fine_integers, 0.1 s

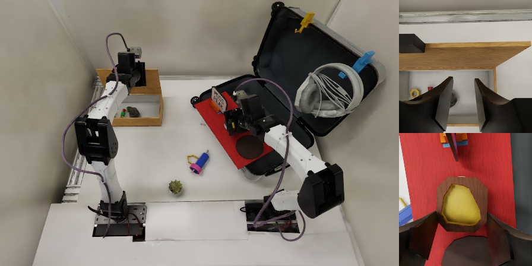R 325 -172 171, 65 24 -72, 34 -94 0, 68. L 558 257 209, 82 0 -58, 0 -100 -1, 31. Camera -180 5 950, 52 -2 -86, -2 -100 2
32462,-17176,17140,-27592,-4908,-11038,6775,55775,25666,20905,-27831,62,-14450,3148

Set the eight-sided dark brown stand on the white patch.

32235,-17037,16464,-27359,-5049,-11084,2742,55776,25667,20906,-27830,62,-14450,3234
